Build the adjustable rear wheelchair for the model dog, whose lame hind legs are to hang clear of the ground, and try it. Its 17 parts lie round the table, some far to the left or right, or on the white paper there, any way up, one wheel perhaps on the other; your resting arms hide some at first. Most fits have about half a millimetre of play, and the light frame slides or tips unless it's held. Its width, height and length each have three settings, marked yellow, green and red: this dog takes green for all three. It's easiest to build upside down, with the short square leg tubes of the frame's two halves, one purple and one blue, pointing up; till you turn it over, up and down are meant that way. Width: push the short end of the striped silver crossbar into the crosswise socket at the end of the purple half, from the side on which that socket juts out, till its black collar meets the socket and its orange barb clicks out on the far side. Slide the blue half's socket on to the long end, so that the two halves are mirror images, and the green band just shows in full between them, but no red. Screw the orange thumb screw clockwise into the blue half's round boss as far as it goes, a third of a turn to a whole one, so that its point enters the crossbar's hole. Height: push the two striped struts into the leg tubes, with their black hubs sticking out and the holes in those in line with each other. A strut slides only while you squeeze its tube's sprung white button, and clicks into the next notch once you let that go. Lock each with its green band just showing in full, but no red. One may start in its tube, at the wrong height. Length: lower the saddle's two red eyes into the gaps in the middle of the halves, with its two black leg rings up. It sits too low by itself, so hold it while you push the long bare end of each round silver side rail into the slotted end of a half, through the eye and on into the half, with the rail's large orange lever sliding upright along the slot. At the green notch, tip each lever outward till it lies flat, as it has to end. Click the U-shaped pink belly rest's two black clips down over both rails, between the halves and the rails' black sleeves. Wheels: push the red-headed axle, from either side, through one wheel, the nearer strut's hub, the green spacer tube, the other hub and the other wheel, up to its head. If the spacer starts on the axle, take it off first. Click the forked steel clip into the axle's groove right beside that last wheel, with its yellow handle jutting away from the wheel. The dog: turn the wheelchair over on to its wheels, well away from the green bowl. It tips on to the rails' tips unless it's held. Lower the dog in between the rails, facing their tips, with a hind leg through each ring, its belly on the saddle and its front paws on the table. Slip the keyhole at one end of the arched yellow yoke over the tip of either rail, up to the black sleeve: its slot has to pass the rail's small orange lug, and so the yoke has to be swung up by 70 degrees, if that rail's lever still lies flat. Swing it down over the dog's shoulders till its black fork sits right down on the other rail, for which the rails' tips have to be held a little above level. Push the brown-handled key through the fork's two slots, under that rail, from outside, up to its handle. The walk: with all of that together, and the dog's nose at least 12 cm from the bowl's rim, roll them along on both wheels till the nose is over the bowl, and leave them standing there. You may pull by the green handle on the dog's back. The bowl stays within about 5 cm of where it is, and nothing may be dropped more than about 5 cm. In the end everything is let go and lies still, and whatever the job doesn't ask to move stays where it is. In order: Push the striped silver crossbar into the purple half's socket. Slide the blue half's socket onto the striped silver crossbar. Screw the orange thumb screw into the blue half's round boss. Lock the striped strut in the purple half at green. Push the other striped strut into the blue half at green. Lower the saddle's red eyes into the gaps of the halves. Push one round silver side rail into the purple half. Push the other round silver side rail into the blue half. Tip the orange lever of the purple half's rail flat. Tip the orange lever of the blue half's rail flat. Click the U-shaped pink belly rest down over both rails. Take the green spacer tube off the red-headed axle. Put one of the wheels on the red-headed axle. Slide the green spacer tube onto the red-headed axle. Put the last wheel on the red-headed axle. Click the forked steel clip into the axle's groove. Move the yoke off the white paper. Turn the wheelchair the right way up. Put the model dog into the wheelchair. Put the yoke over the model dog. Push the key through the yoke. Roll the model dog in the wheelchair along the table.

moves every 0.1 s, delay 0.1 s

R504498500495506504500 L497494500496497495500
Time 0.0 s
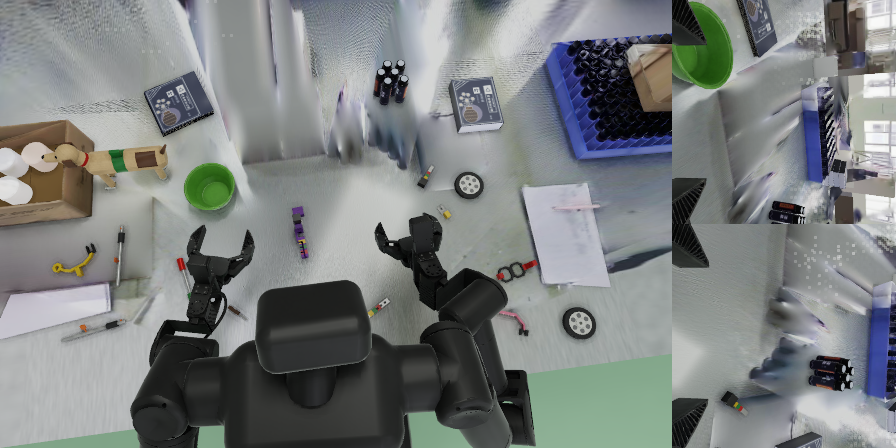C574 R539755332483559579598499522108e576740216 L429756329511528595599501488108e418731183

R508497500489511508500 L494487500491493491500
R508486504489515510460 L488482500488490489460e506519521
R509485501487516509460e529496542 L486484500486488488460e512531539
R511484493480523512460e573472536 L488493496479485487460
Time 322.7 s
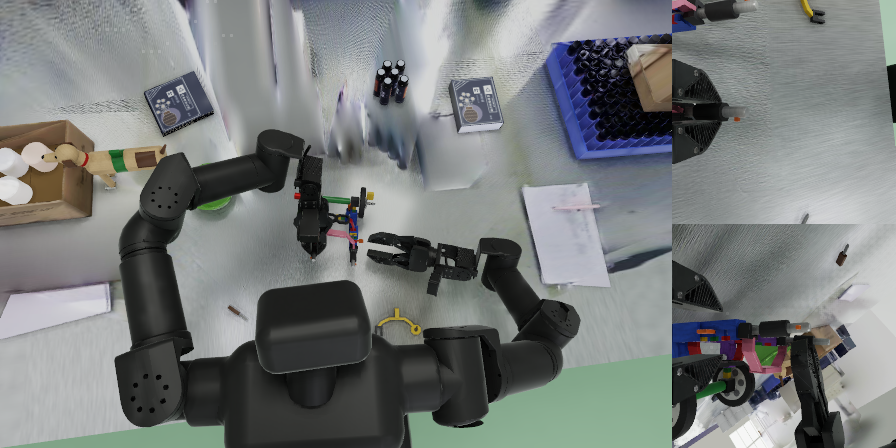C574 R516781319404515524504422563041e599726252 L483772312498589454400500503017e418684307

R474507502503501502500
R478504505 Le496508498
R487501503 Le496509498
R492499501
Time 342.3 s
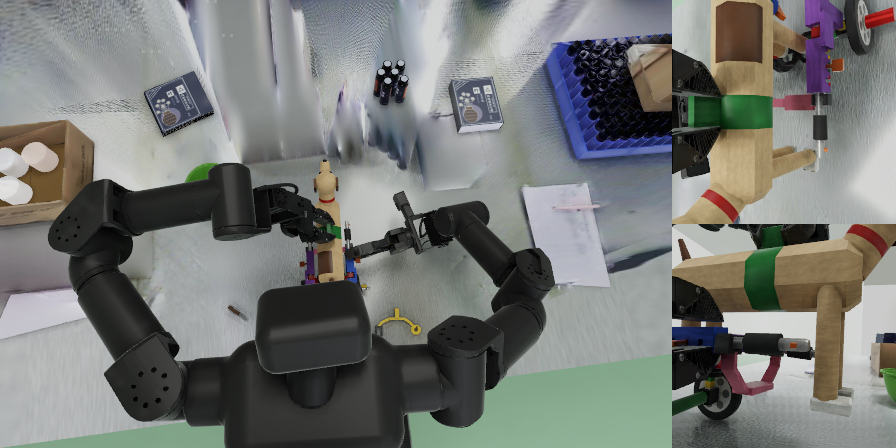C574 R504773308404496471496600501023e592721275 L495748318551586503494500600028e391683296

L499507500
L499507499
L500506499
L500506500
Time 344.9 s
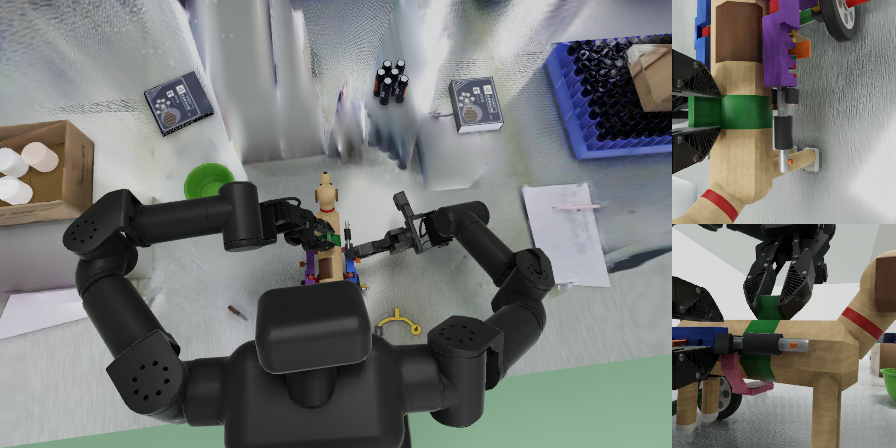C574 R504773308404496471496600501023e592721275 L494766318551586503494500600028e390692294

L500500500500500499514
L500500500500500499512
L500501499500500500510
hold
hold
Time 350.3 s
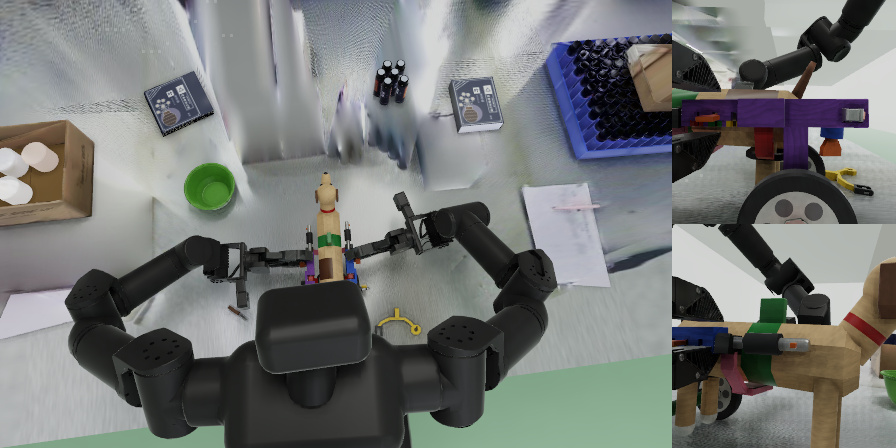C574 R504772308404497471496600503023e593721274 L483774308600501505499600496039e377718262

L501500499500499500462
L500501499499500500472
L500501500499500500478
L500500500500500500478
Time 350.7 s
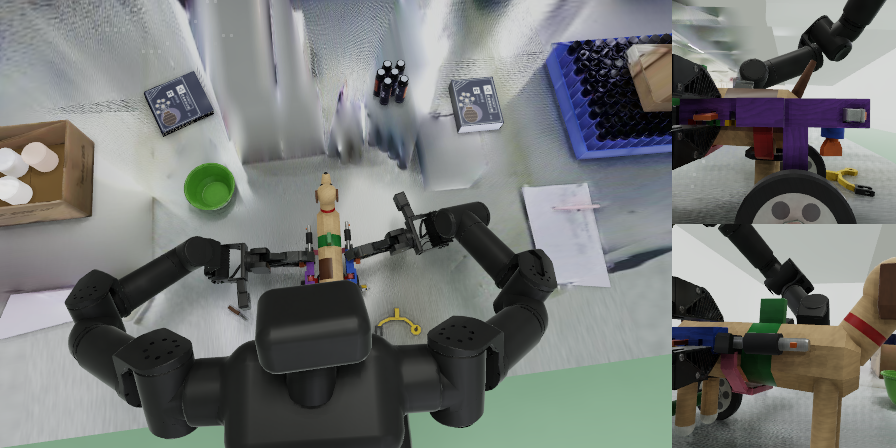C574 R504772308404497471496600503023e593721274 L483774307600501505499600496023e377718262

L500500500500500500478
L501500500
L501500500
R500501501 L500498498502500500490
R500502503498500500490 L501497497503500500490
R500503503496500500490 L501497496504500500490
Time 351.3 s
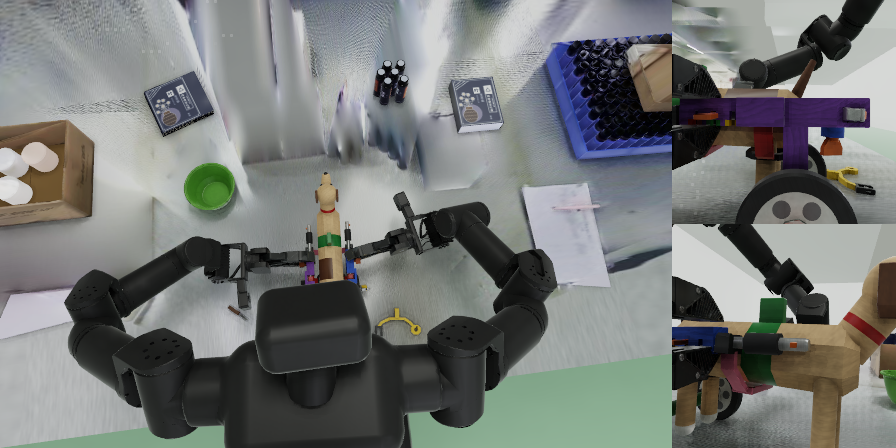C574 R504773308404496471496600501023e592721275 L484774308600501506499600499023e377718262

R500503503496500500490 L501498495504500500490
R499502503497500500490 L500498494503500500490
R499502503497500500490 L500499493503501500490
R500502503498500500514 L501500493
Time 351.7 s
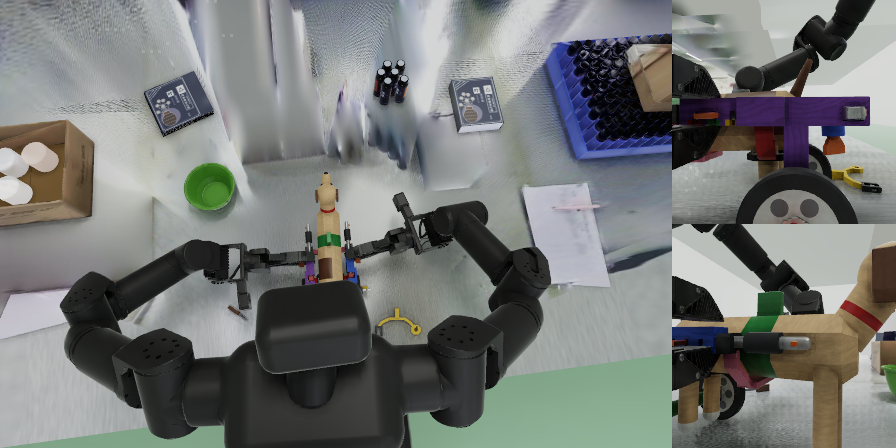C574 R504774308405495471495600496024e591722276 L483772307600501506499600504023e376717261

R501501503499500499511 L502501493
R501502502500500499509 L502501494
R501505499 L501499497
R501506499 L501499498
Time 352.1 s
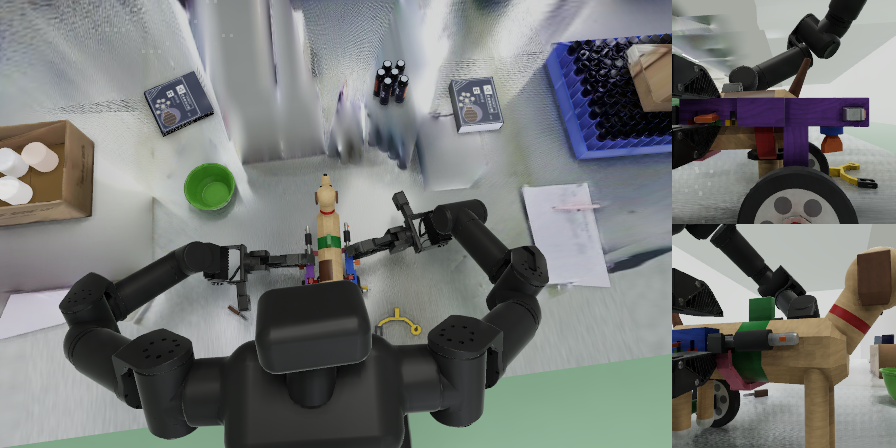C574 R504772309404493471494600495033e590722277 L483773306600501505499600505023e376717260

R500506499 L501499498
R500506498 L501499498
R501506498 L501499498
R501506498 L501499498
R512506502 L501499499
R524507506
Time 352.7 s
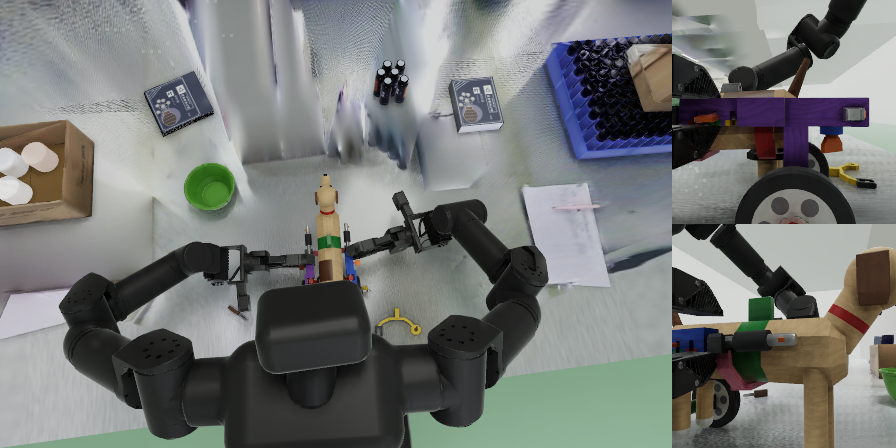C574 R505772310405492471493600495034e590721277 L483773306600501505499600504023e375717260

R536509510501500497500
R541509512501500497500
R528509503508496497500
R513510493515492497500
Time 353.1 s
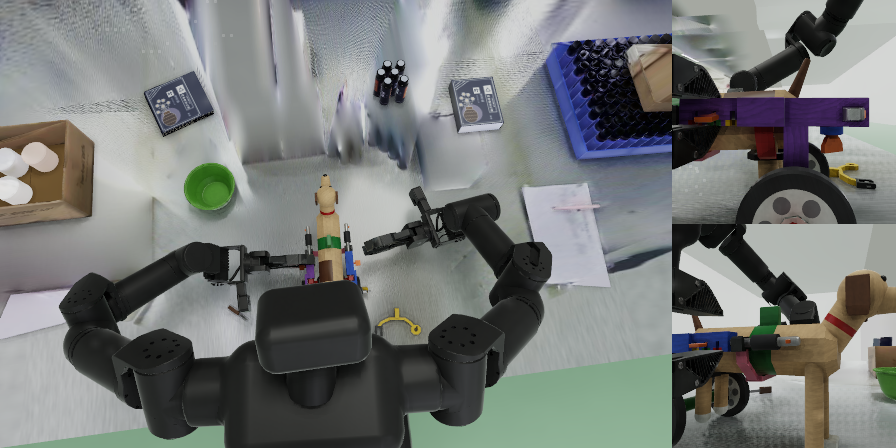C574 R518774313406495467494600503034e592718278 L483773306600501505499600504023e375717260

R508508487519489498495
R509509486521488499495
R511510484525485500500
R512512481529482501500
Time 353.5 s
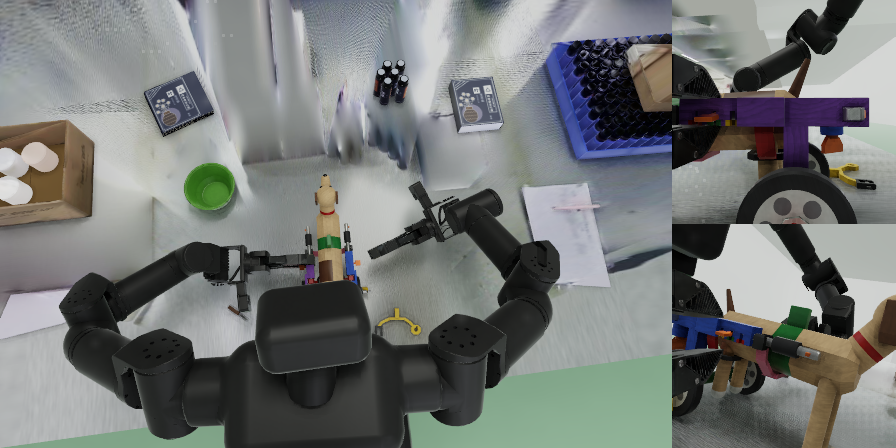C574 R521776308412506453490595530030e595716277 L484773306600501505499600504023e375717260

R513512480531478504500
R513513479531476506500
R513513479529474508500
R514513479528472509500
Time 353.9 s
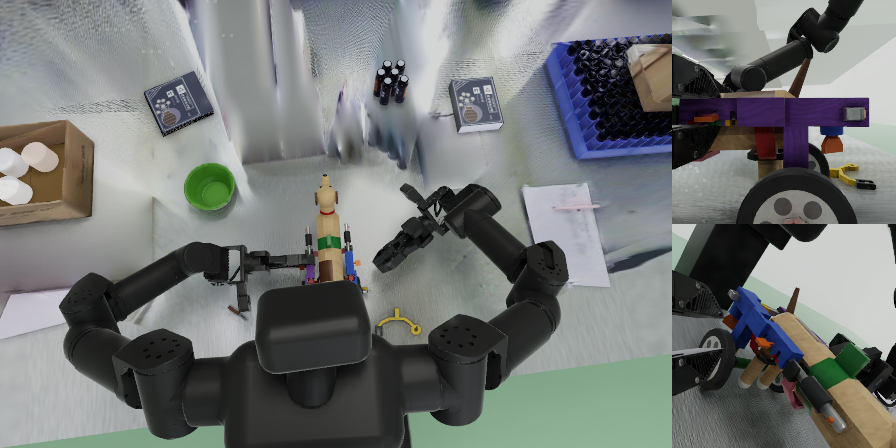C574 R526779300431525432465570562030e597715276 L484773306600501505499600504023e376717260

R513514480526470511500
R512513479523469512500
R513514480520468513500e489502512
R515513480518466514500e487494521
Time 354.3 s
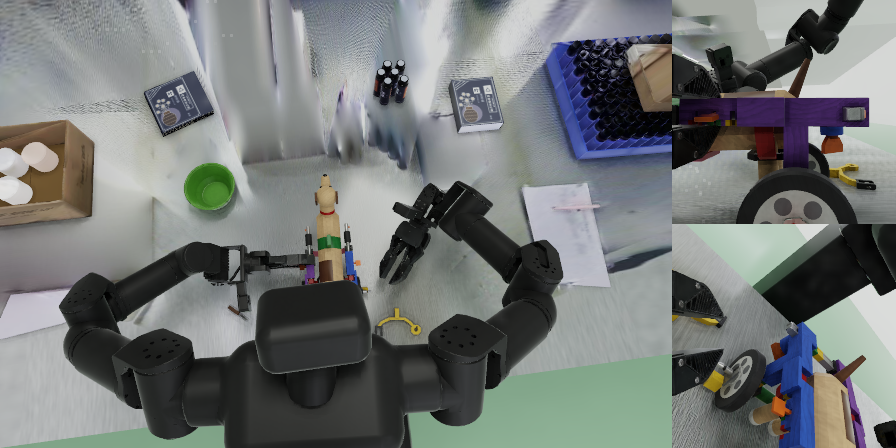C574 R532783292459541418426537556030e594715279 L484773306600501505499600504023e376717260

R514513483515467513500
R514511485512468512500
R511509488509473510500
R509507491507477509500
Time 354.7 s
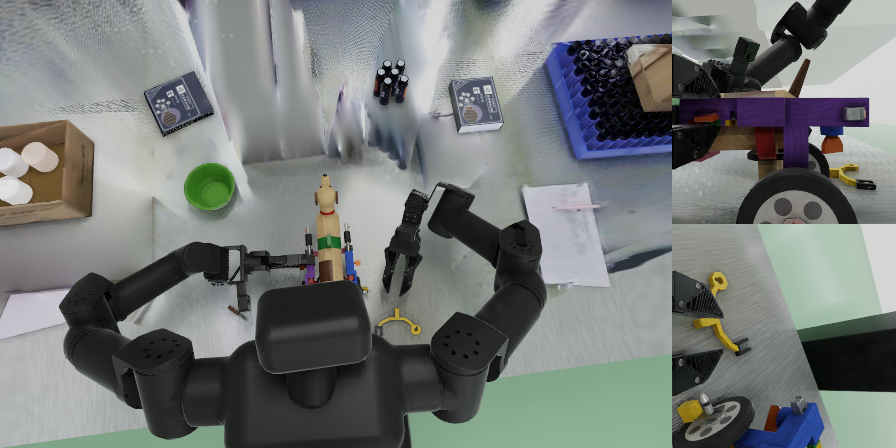C574 R536786285488551415403512521030e588713287 L484773306600501505499600504023e376717260

R508506491505479509500
R508506491504479508500
R506505495502488504500
R503503499501497500500
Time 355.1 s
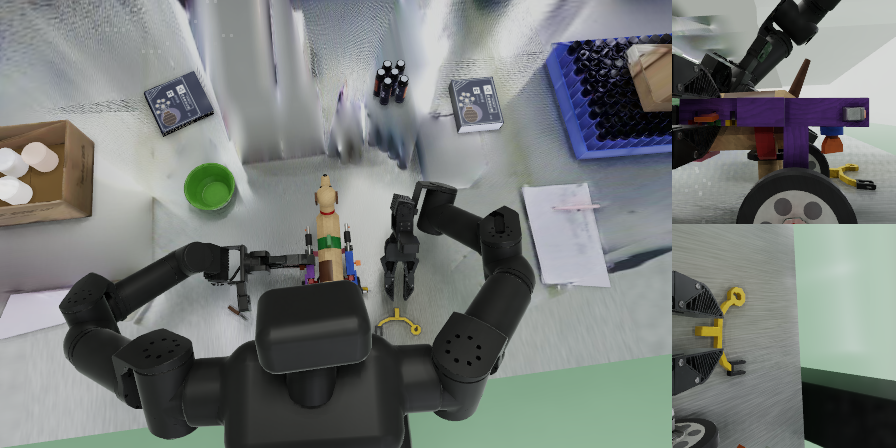C574 R538788281503555416400499496030e583712292 L484773306600501505499600504023e376717260

R503502500
R502502500
R502502500
R502502500
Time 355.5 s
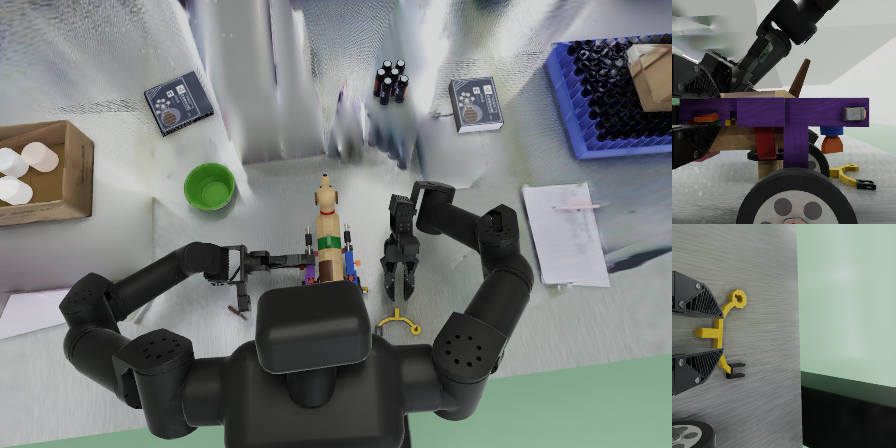C574 R539788282503555417400499496030e582712293 L484773306600501505499600504023e376717260

R502502500
R501502500
R501502500
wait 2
R502513496500501500500
R504526492500503500500
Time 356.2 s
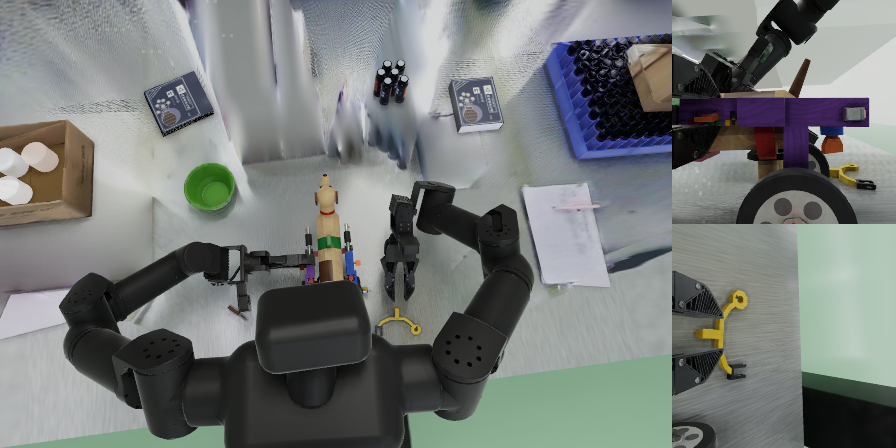C574 R540790282503556417400500497030e581713292 L484773306600501505499600504023e376717260

R503530488500503500500
R502528487500503500500e488511500
R500520485e491504503
R504514484
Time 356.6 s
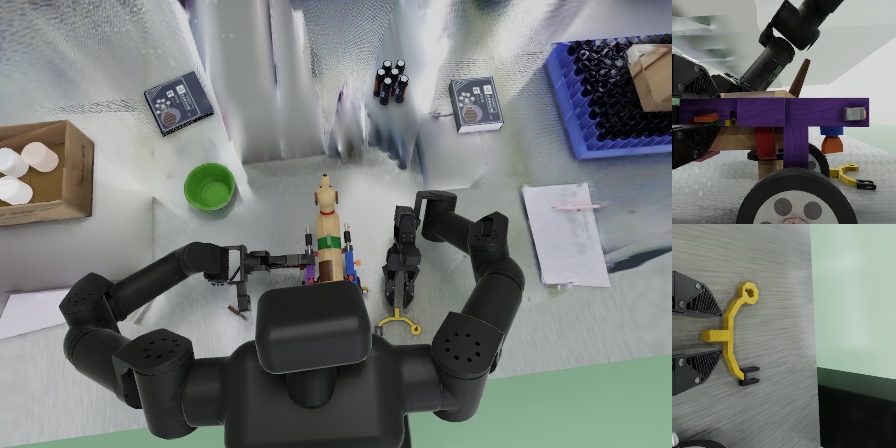C574 R540801276499556417400500501030e579717291 L484773306600501505499600504023e376717260

R501507490
R500504493
R500502497499500500471
R500501498499500500471e497497504
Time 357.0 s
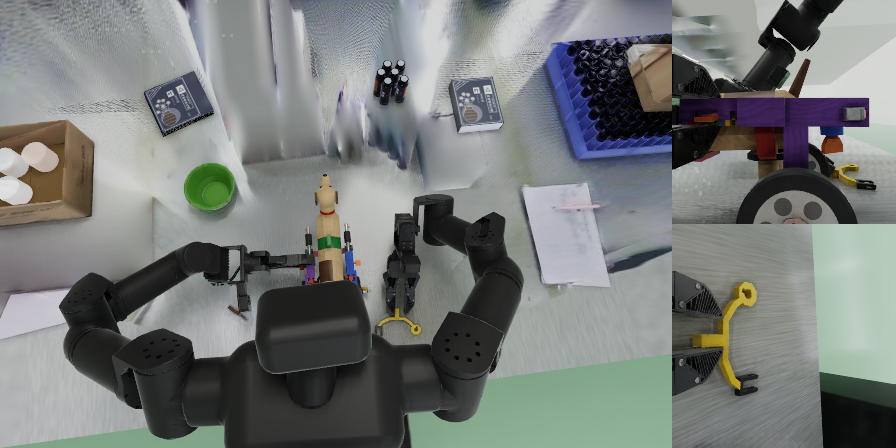C574 R541803274499556417400500501020e578717291 L484773306600501505499600504023e376717260

R499501498500500500481e498497504
R500500500501499499490
R500500500500500499490
R501501500500500500490
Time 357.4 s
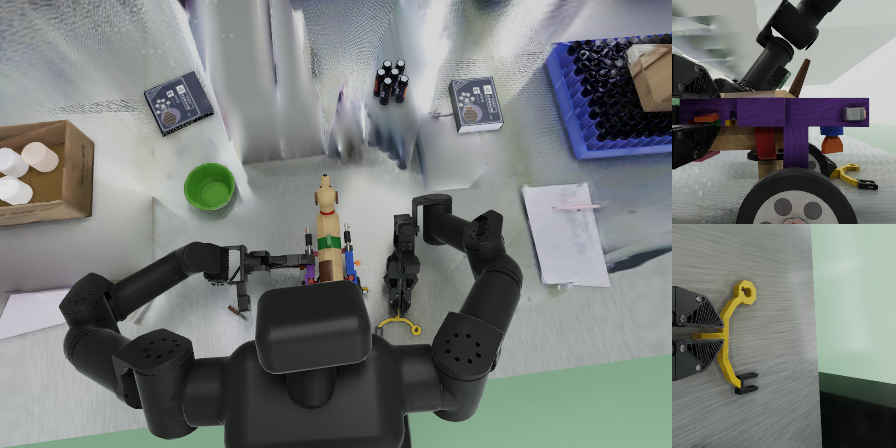C574 R540803274499556417400500501012e578717292 L484773306600501505499600504023e376717260

R501501500
hold
R500491500
R500482501
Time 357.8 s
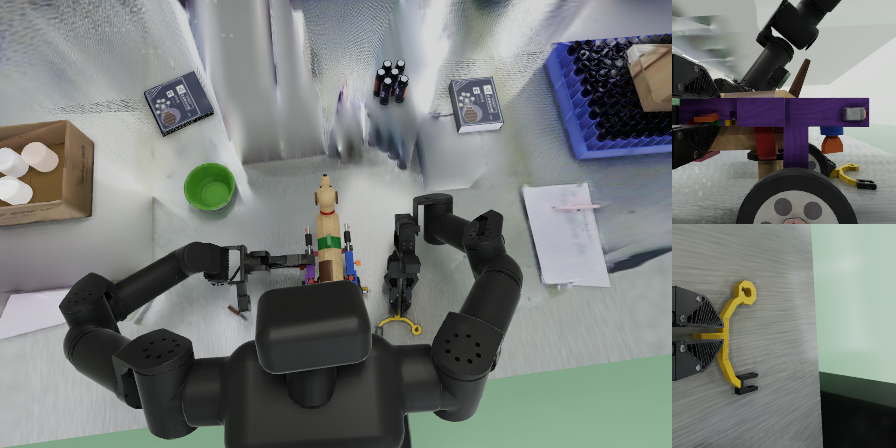C574 R540802273499556417400500501012e579715292 L484773306600501505499600504023e376717260

R501473506
R501469508
R500480505e507481507
R501494502e500490506
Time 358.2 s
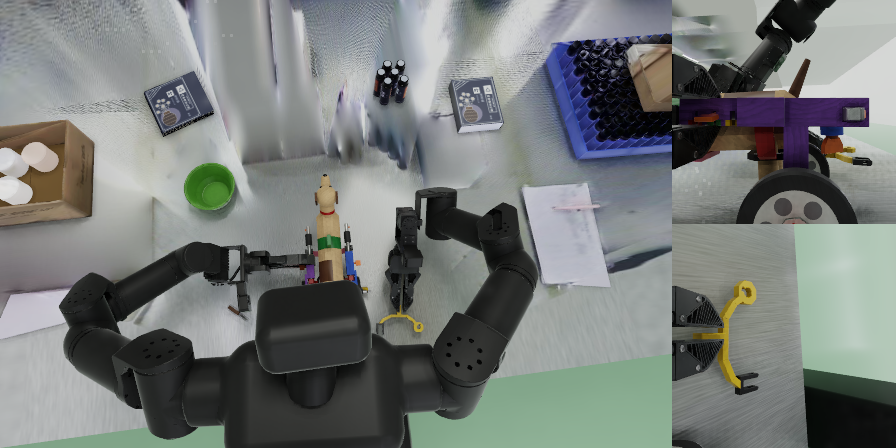C574 R540792276499556417400500501012e584709293 L484773306600501505499600504023e376717260

hold
hold
hold
hold
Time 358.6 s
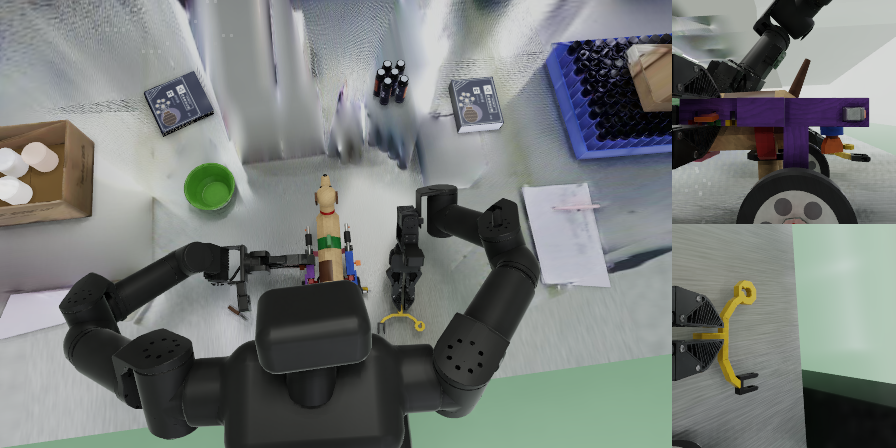C574 R541792276500556417400500500012e587704293 L484773306600501505499600504023e376717260

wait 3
R499479502503503504490
R498459504506506508490
R499451509508508510490
R497451510508508511490
R495449516510510513490
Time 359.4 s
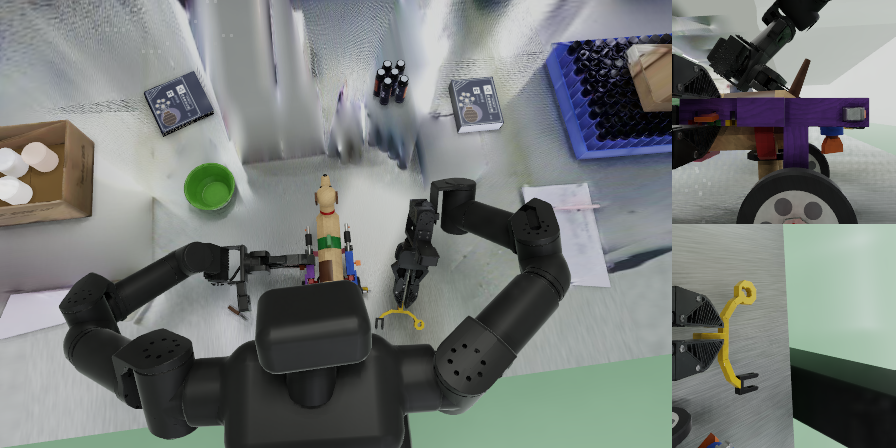C574 R539774277484562423401486510012e598694287 L484773306600501505499600504023e376717260

R491447521512512515490
R487447530515513517490
R484447536517514518490
R482451542519515518490
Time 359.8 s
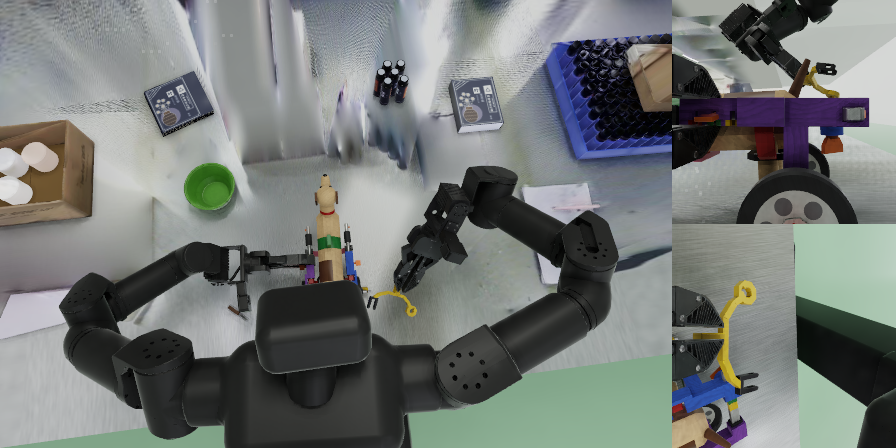C574 R533752289455567441411460522012e609684276 L484773306600501505499600504023e376717260

R479454546520515518490
R477460549521515518490
R476465551521515519490
R474477551523517519490
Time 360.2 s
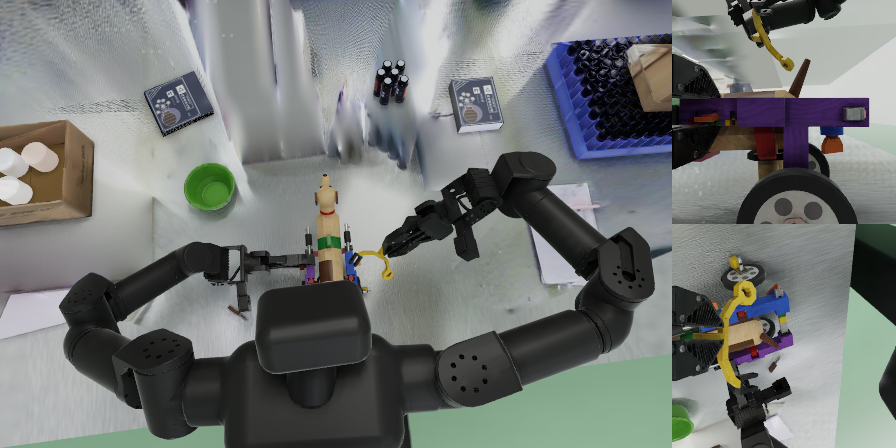C574 R523735309426562475433430523012e614680267 L484773306600501505499600504023e376717260

R474489551524520518490
R478508542523520516490
R481525534522519514490
R488539519517515511490
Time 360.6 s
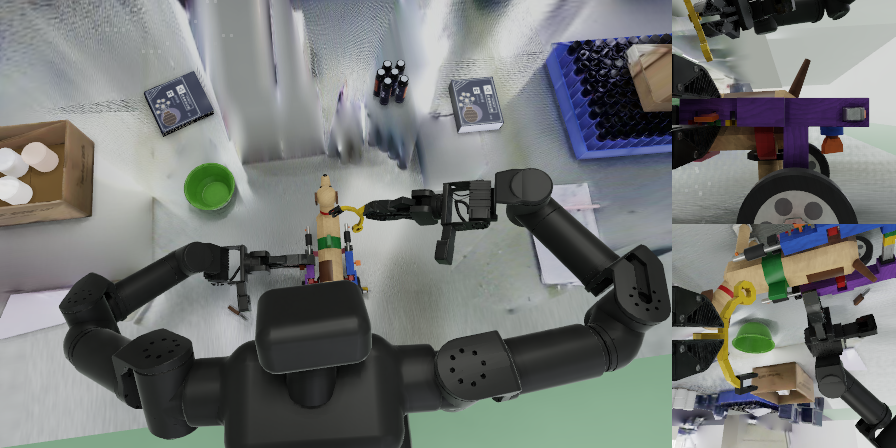C574 R513736331412542520459409509012e616681261 L484773306600501505499600504023e376717260

R493547508513512508490
R498550507511512506490
R497548506511511506490
R498531500506505503490e496521502
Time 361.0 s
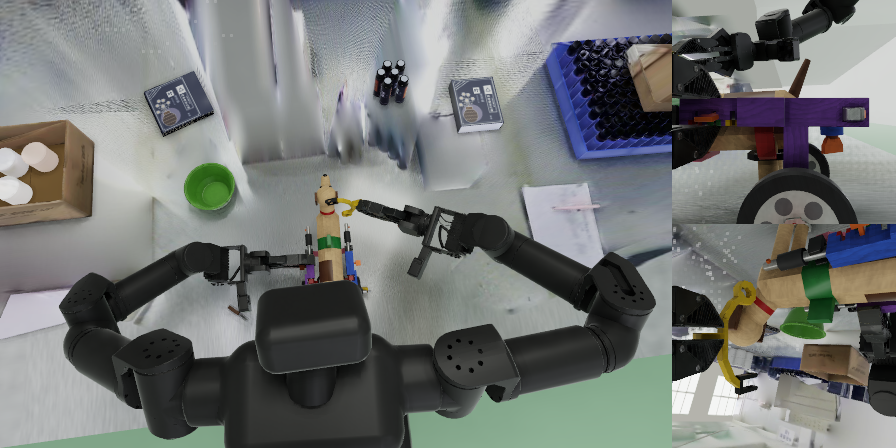C574 R511755336414525544470405495012e616687260 L484773306600501505499600504023e376717260

R499515495e499511497
R501502500
R500502499
hold
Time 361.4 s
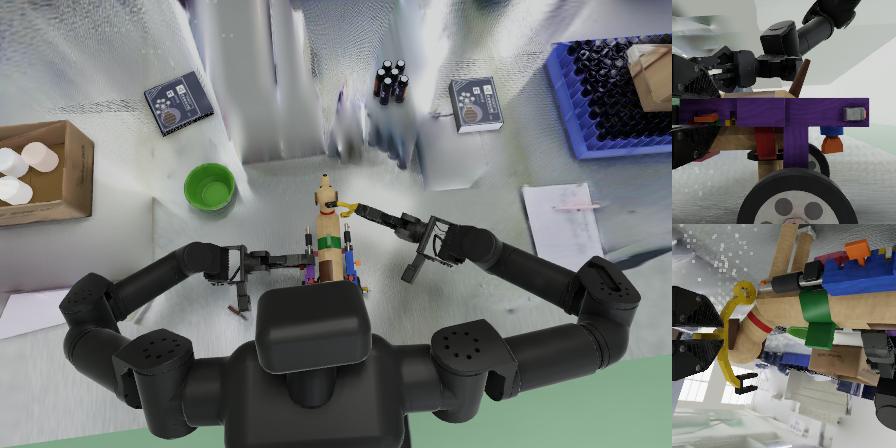C574 R511756336414525544470405495012e615690260 L484773306600501505499600504023e376717260

hold
R501503497499500501490
R502504494499500502490
R502504494499500503490
R503505494498500503490
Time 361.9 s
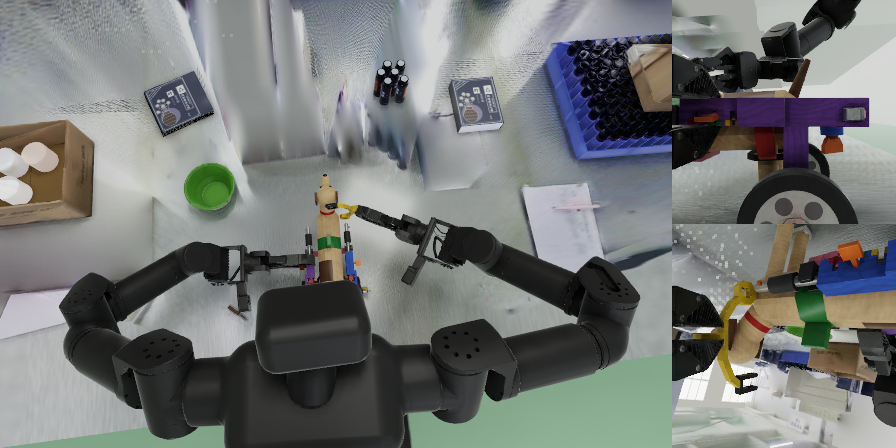C574 R511757335413522544473404496012e615691260 L484773306600501505499600504023e376717260

R503506494498500503490
R502504496
R501502498
hold
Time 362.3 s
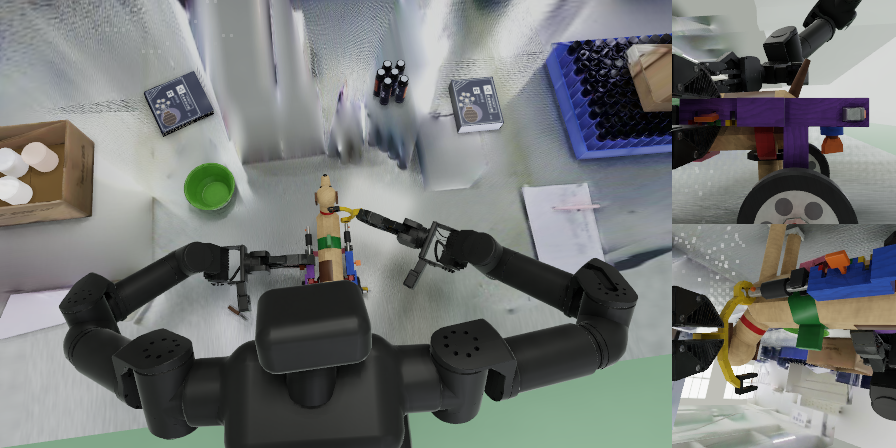C574 R512758333412521543475403497012e615691260 L484773306600501505499600504023e376717260

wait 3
R501500497
R501500495
R501501494
R501501494
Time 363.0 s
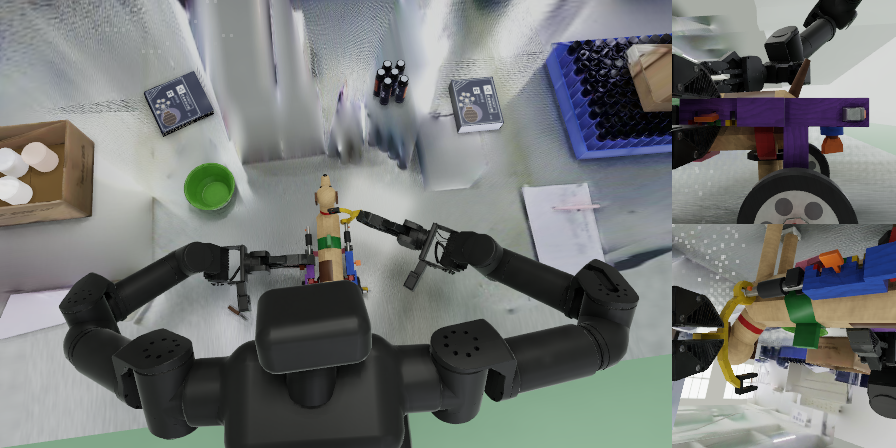C574 R512758332412521543476403497012e616691259 L484773306600501505499600504023e376717260

R501501496
R501501498
hold
hold
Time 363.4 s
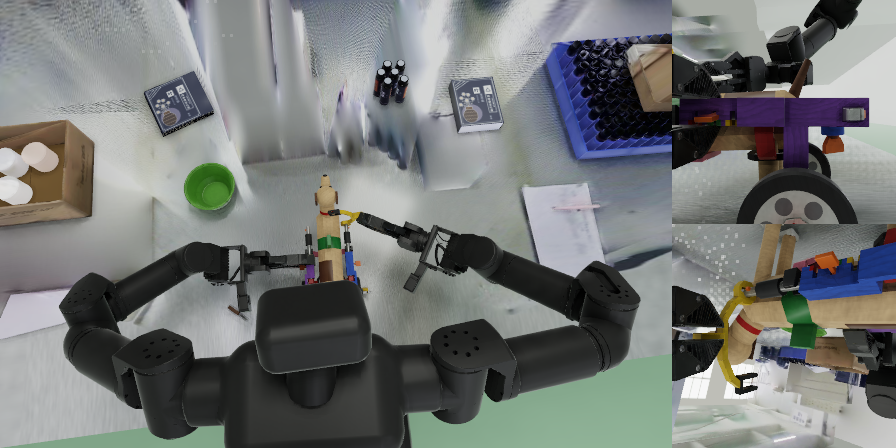C574 R512758331412521543476403497012e616691258 L484773306600501505499600504023e376717260

R501501496
R501501493
R500501491
R500501492
R500501494
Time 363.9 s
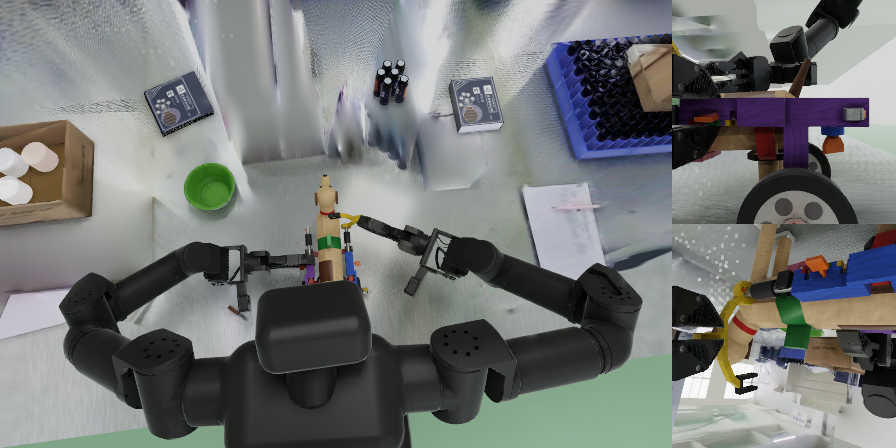C574 R512758328412521543476403497012e616690257 L484773306600501505499600504023e376717260

R500500494
R500500493
R500501494
R500501497
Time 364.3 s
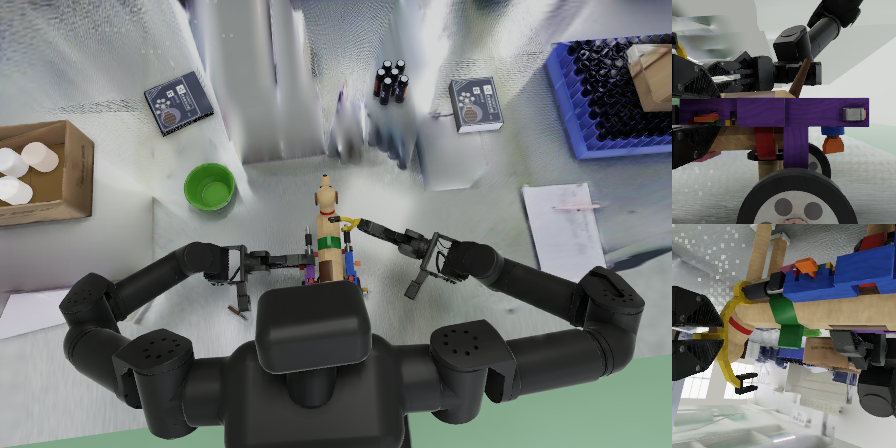C574 R512758326412521543476403497012e617689256 L484773306600501505499600504023e376717260

hold
hold
hold
R497498498500500496490
R494495498501500493490
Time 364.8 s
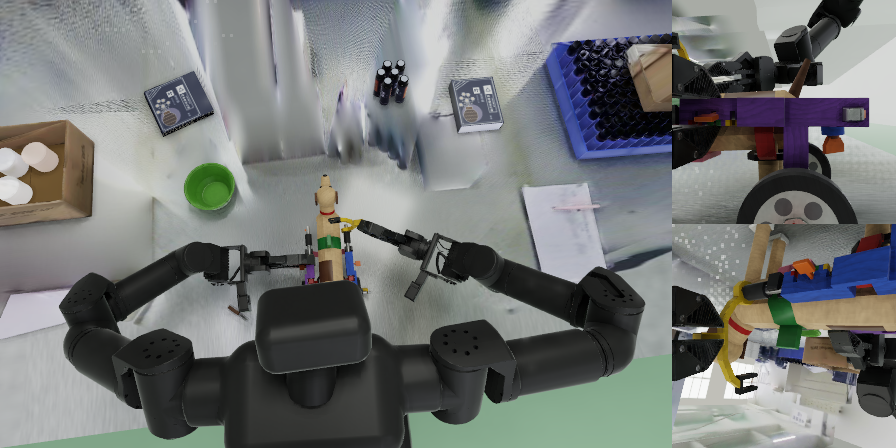C574 R512759326413523544473404498012e617688255 L484773305600500505499600504023e376717260

R490492499502499489490
R488492499502499485490
R486492499502499483490
R486493499502499483490
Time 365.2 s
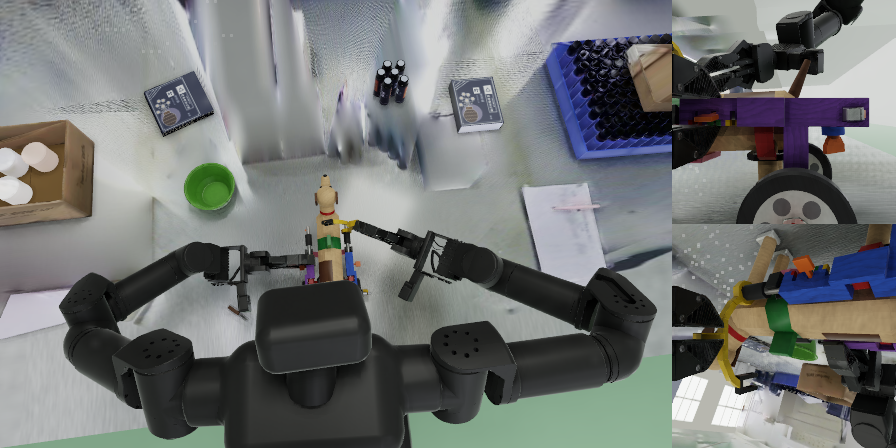C574 R508758325420541544453412496012e618686254 L484773305600500505499600504023e376717260

R485493499502499484490
R485494499503499484490
R484495499503499484490
R484496499502499484490
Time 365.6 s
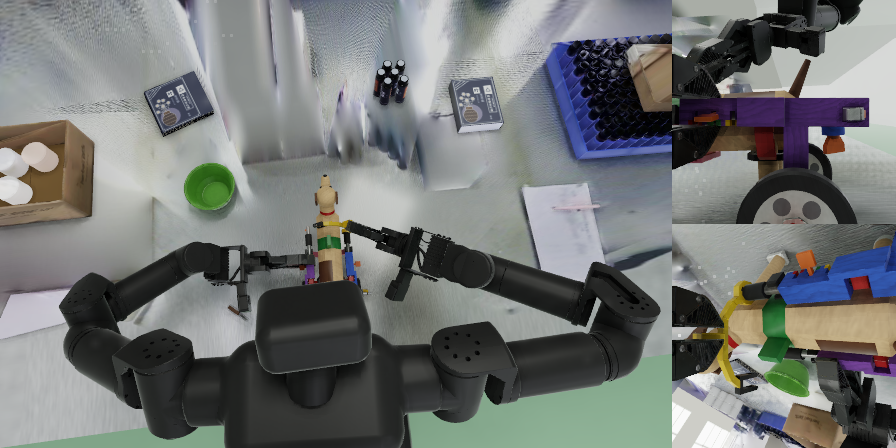C574 R504757325435561545429429494012e616687259 L484773305600500505499600504023e376717260

R484497499502499484490
R485497499502499486490
R488497499501499491490
R490498499501499492490
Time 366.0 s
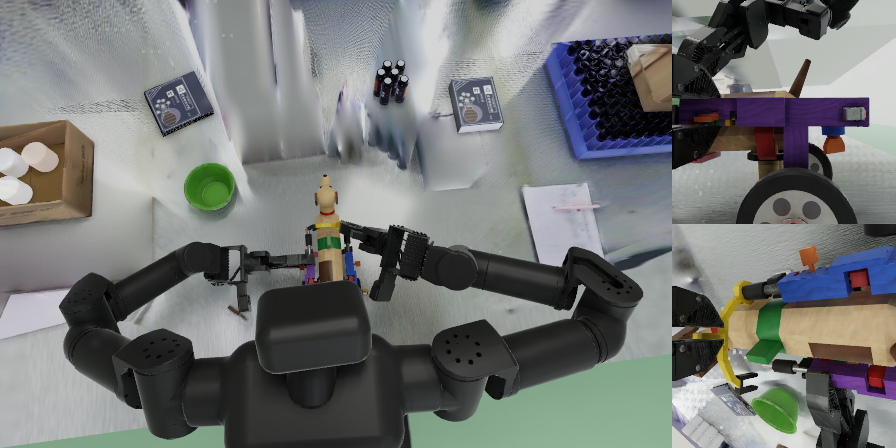C574 R500758325447571546418443493012e613690266 L484773306600500505499600504023e376717260

R490499499501499491490
R489500499501499490490
R491499500501500493490
R494500500501500493490e489513513
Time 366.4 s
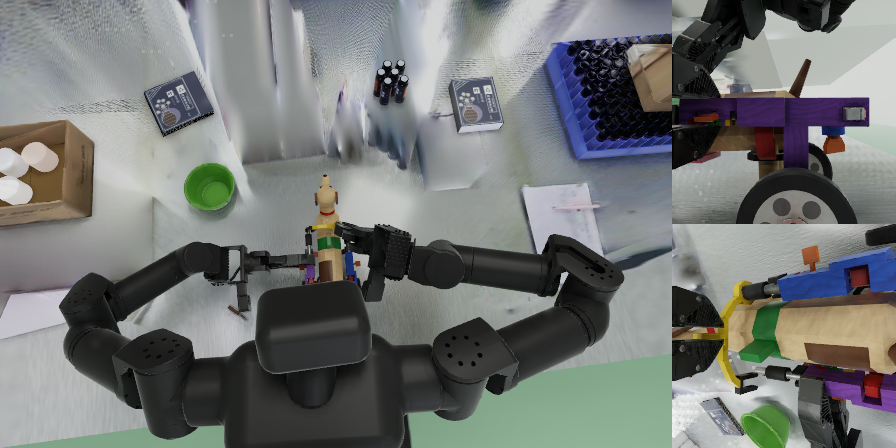C574 R498759325457577547411455493012e609694273 L484773306600500505499600504023e376717260

R495501500501500491490e487514515
R496501500500500495490
R498500501
hold
